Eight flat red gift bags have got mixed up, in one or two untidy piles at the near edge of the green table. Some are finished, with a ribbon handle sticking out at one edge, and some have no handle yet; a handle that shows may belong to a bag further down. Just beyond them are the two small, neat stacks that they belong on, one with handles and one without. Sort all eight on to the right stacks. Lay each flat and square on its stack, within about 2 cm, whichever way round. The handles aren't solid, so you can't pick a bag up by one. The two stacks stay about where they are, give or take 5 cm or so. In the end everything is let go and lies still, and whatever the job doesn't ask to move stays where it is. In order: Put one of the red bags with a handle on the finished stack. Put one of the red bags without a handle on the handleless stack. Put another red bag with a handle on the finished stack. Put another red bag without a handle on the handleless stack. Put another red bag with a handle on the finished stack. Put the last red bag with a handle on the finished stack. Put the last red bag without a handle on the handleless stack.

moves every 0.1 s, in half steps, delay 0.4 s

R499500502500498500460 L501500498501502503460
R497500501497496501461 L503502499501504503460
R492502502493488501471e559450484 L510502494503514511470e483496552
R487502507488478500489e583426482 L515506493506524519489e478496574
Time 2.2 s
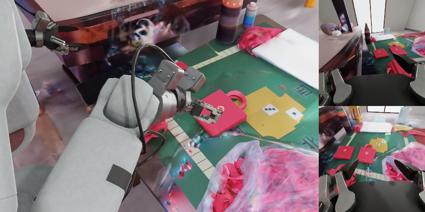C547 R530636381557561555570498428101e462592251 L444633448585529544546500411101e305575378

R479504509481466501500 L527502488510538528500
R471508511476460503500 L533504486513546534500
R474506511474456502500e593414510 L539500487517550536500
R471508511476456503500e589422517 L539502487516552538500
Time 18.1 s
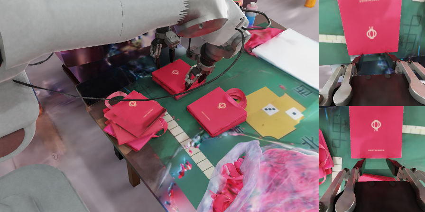C547 R530685448479595522577503563062e515561366 L504687479506599488422497437061e435550474

R501504494
R503502495
R502502496
hold
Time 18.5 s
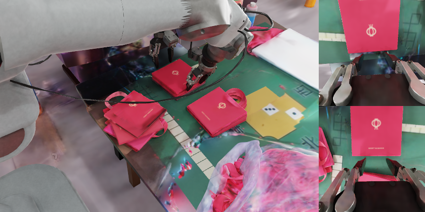C547 R530685448479595522577502563062e516561364 L503687479506599488422497437061e434550474

hold
hold
hold
R501486498 L503486499
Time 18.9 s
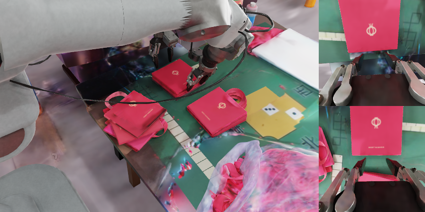C547 R531685448479595522578503563062e516561364 L503687480506599488422497437061e433549474

R500472500 L503472499
R496440498500498500500 L495444493
R490418492 L486422483
R468414462501492498500e545426426 L463418446498494499500
R443422433501488498500e546426402 L443424412497490496500e417432544
R413452409502484501500 L415456372495490497500e408460543
R405478398500480500500 L410480353493488496500
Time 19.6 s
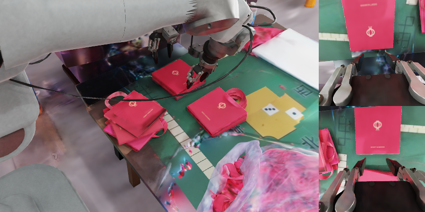C547 R531678446479595521578503563062e519555360 L502679479506599489422497437061e430543477

R401496385498480499500 L398496344492490498500
R406496385499482497500 L398496349493490496500
R407496390498482499500e510484414 L401498355493490496500
R412496395498484499500e505492421 L404498359494490499500e475520509
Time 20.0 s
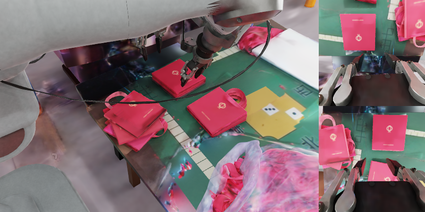C547 R522666431480596520573501568062e527542343 L491667464510599490429500430061e416532484

R432494429500488500500 L428498394496492500500e500504500
R452496451499490502500 L448500428
R481496481 L476502469
R493498492 L488502484
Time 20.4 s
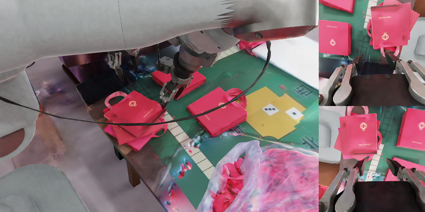C547 R504666406481597517564500577062e530537325 L470667434515598489438501422061e404535489

R499496502 L496500498e523474492
Le523474492
L496502503
L496502500
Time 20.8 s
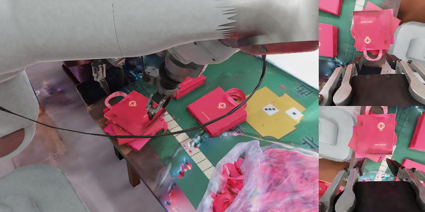C547 R498666400479597515561501579062e530536320 L464666425515598488438500422061e404536489

hold
hold
hold
hold
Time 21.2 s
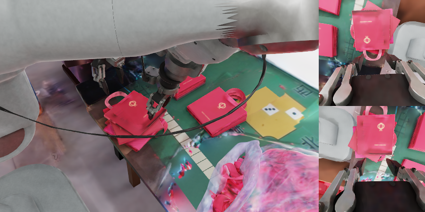C547 R498666400479597515561501579062e530536319 L464667425515598488438500422061e406533488

hold
hold
hold
R498508499504502497500 L502510501501500498500
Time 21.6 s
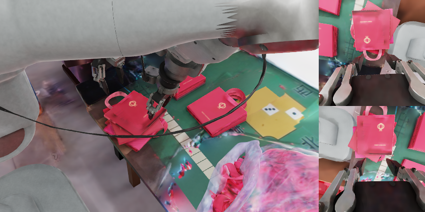C547 R498666400479597515561500579062e530536319 L464666425515598488438500422061e407533488

R495516497505504496500 L501518503502500496500
R492538489502504496500 L498536504504502497500e536500488
R491552491503502499500 L500550504504502497500e553502481
R494556490 L498554508
R498554495 L496554507
R501540498 L498540504e533512486
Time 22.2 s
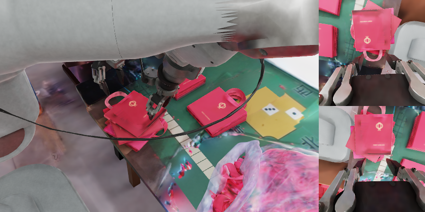C547 R498668400482597519562496578062e530537319 L464669425517598489438502422061e408534487

R501528498 L498528504e533500486
R496518503 L503516504
R493514505 L507512499
R486508508 L514506492
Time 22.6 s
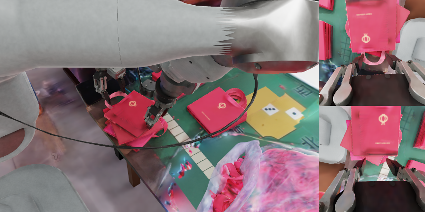C547 R497677399482596520563496578062e530543320 L464678425518598490437503422061e416537485

R484502512 L518500487e529492484
R488490509e500488513 L516486491e524478486
R491478504e501480507 L514474496
R489458503 L512456495
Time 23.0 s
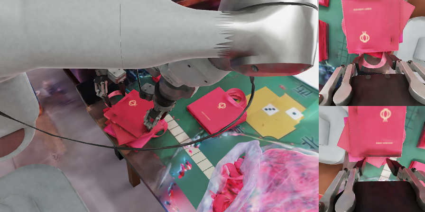C547 R496680400482596519563496578062e530545322 L464682424517598490437503422061e421537483

R486444504 L509444496
R490452506 L512450495
R490462506 L514460496e504456489
R488480505 L510478494e510470490
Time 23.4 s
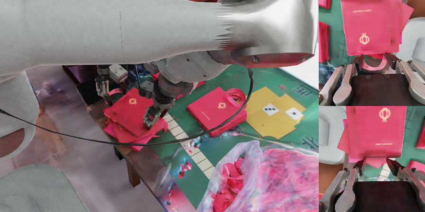C547 R496677400483597519563496577062e530542323 L465678424516598491437503422061e423532481

R488490505 L511490497
R486496504 L509496496
R488496505 L509496496
R488496505 L509496496
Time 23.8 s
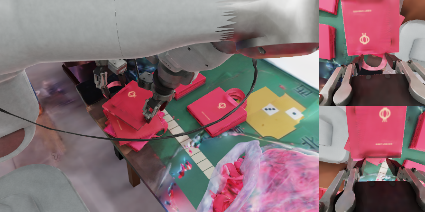C547 R496670401484597519563495577062e530538321 L466671424516598491437503422061e422526480

R488496505 L509496496
R488496505 L510496494
R488496505 L510496494
R497496505502500501500 L520496497500502496500
R504496505502502501500 L528496499
R544494508501508498500 L573496508499510493500
R580494512503514495500 L612496516500516488500e539494474
R617498519505520491500 L655498525501518485500
R632502517505522491500 L672502528500520484500
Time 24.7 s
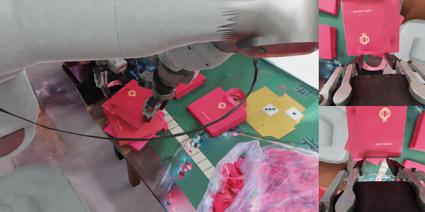C547 R497670401484597519563495577062e530537320 L466671424516598491437503422061e423525479

R641516518503524490500 L682518529500522484500
R638528518503524490500 L681532528500522484500e547582476
R634538518503522490500 L677540526499522486500e542604477
R632540522503522490500 L671542525496518486500
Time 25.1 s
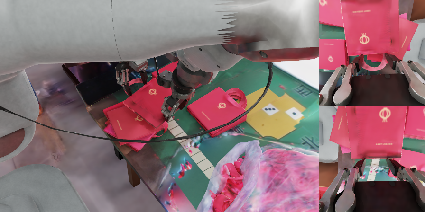C547 R515670402490597521571492570062e530537318 L487672428520597489429507430061e431526474

R607536517502518492500 L643536519498514487500
R577532517503512495500e498544520 L609532514499510490500e527588462
R536524513503506499500e499534511 L561522506499506493500e503568486
R510516510 L529512497
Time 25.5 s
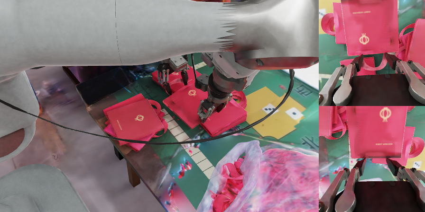C547 R543676404502597523580485557062e530541319 L520679434526595485418513444061e441540468

R503506495 L504504505
R507502483 L492500519
R507502483 L493500517e481514517
R505502491 L497500510e486514513
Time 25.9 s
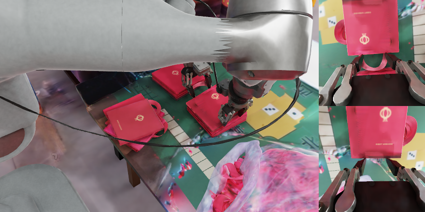C547 R558682405507597524584481551062e530548322 L537685437530594483416518450061e446554462

hold
hold
hold
hold
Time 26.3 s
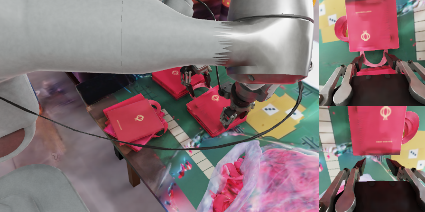C547 R558682403506597524584482551062e530548322 L536685440531594482415518450061e445555464

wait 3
R498484499 L499486502
R498470499 L499472502
R491446500 L495444497
R482430499499502502500 L488426493499502502500e469462536
R441436491500502504500 L452432483498504504500e451462548
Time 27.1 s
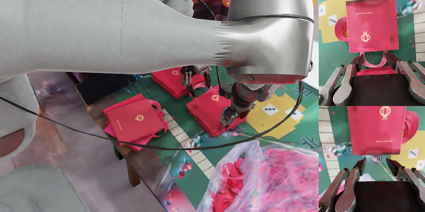C547 R558681403506597524584482551062e530547321 L536685439530594482416518449061e443555465

R404452484501504507500 L420444472497504505500
R361480472499504511500 L380472462499508511500
R341494470500504513500 L363486459498508512500
R329500466500504516500 L348498461500508513500e430478544
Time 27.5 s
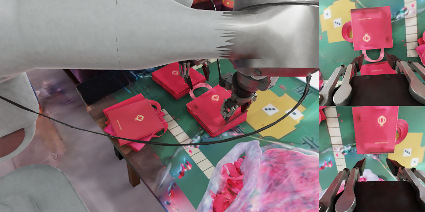C547 R556671402506597523585483550062e530542316 L533675440529594483415517450061e439549469

R330502464499504515500 L348498461500510513500e431482540
R329504463499504515500 L351496455498510512500
R330504464500504516500 L356494460500508513500
R360504469500502513500e499510493 L379496468500508512500
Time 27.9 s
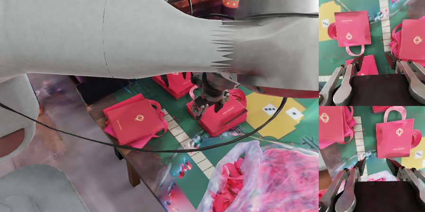C547 R531667396501597523588488545062e529539306 L510669435522596481413511453061e427541479

R388502475500502509500e502500508 L406496472500508509500
R438498484 L447498485
R467498489 L476500494e510474494
R489502496e503484515 L495500502e515476493
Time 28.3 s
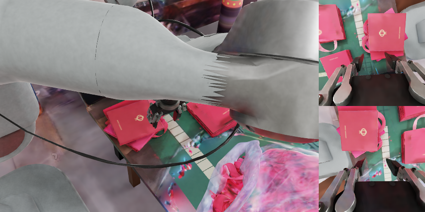C547 R501668390494597523591496541062e528543299 L481669428512597480410503457061e415538485

R491502495e503484515 L496500503
hold
hold
hold
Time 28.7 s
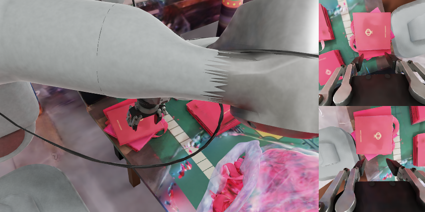C547 R489668387491597523592499540062e528543300 L472669425509598480409500459061e412535486

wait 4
R500508500 L498510499501500498500
R500516500503498499500 L499518497504502497500
R500534500502498496500e506496535 L495538497505502496500
R499548497500500496500e509500550 L496552498e525522491
R503552495 L491558500e529522489
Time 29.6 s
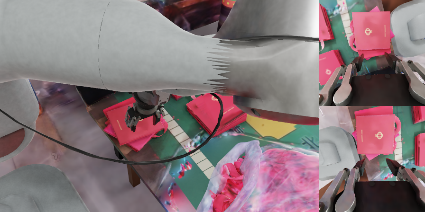C547 R489668387491597523591499540062e529541303 L472669425509598480409501460061e414534485

R504552493 L498554504
R501542494e503506536 L497540505
R502528496e504494539 L498526504
R504516502 L503516499
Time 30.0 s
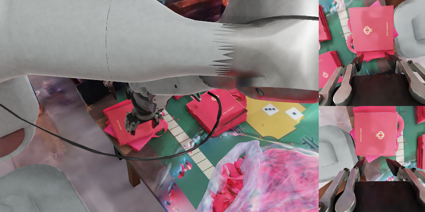C547 R488675388493597525591496541062e530542310 L471678424512598482408504461061e417538484

R504512509 L507512492e522498489
R497506514 L508504486e526492487
R493502517e501490539 L509500487
R496490511e500476534 L507488492
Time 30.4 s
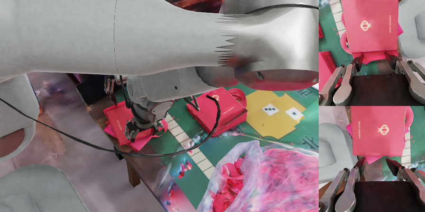C547 R488681387493597524591496541062e530543316 L471683424511598482408503460061e420541483

R497476510 L506476494
R496458507 L505456491e498458499
R496444507 L505444491e496446498
R495450509e495450504 L506450494
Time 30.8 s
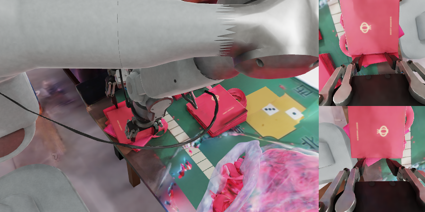C547 R488682389494597523591496541062e530541319 L472684423511598483408503460061e423540481

R494462511e496454516 L504464493
R495480509 L502480492
R496490507 L505490491e504488497
R494496506 L505494491e505492496
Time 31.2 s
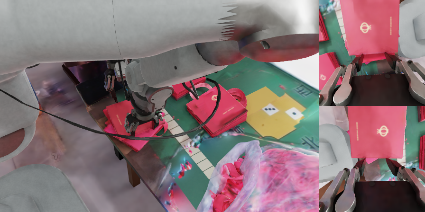C547 R488675389494597523591496541062e530536319 L472676423511598483408503460061e423534481

R494496506 L505496491
R493496508 L505498491
R494496506 L505498491
R494496506 L504498493
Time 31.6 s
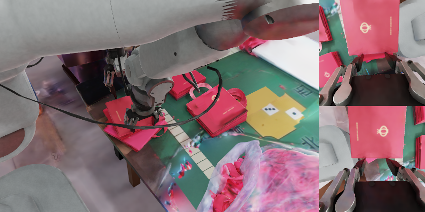C547 R488672389494597523591496541062e530531321 L472673423511598483408503460061e422531481

R496496507 L504498493
R501496514 L507496499
R506496522 L512496507499498497500
R532496558504494502500 L534498542500494500500
R553496591504490505500e494484561 L551498569499490502500e505488496
R586494627505486503500e491488579 L578496604502486501500
R596494641505484503500 L586494618504484502500
